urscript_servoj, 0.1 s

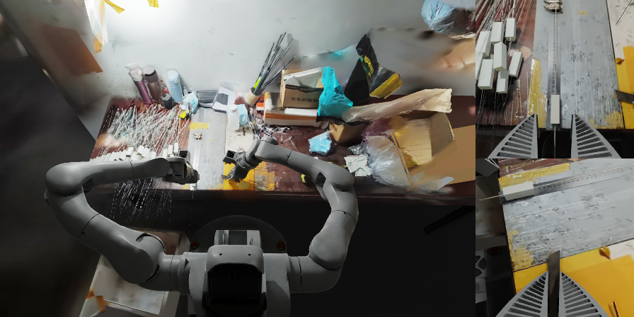R joints 0 -32 -84 -95 51 -61 24, 519 40 28, 11 39 -91, 96 -28 0, 12. L joints -53 61 146 -131 -142 10 52, 476 214 97, 37 0 -93, 1 -100 0, 45. Camera -122 -7 1275, 51 1 -86, 1 -100 0
servoj([-0.0010, -0.5580, -1.4599, -1.6615, 0.8875, -1.0652, 0.4125]) # right
rq_move(230) # right
servoj([-0.9300, 1.0651, 2.5533, -2.2832, -2.4846, 0.1684, 0.9072]) # left
rq_move(158) # left

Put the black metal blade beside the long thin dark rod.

servoj([0.0902, -0.5465, -1.5056, -1.5646, 0.8254, -1.0019, 0.5736]) # right
rq_move(245) # right
rq_move(156) # left
